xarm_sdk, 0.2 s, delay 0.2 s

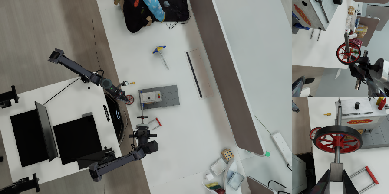R 292 -155 201, 22 74 -64, 96 -29 0, 18. L 239 30 212, 53 -78 -33, 30 -19 93, 92. Camera 334 -94 1469, 3 9 -100, 95 -30 0
right.set_servo_cartesian([292.1, -155.2, 200.9, -180.0, -50.1, 73.3])
right.set_gripper_position(163)
left.set_servo_cartesian([238.9, 30.5, 211.9, 109.6, 7.8, 37.2])
left.set_gripper_position(842)

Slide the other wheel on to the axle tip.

right.set_servo_cartesian([359.8, -207.2, 115.1, -181.3, -51.0, 75.8])
right.set_gripper_position(0)
left.set_servo_cartesian([192.2, 74.7, 114.6, 143.8, -26.8, 30.4])
left.set_gripper_position(850)
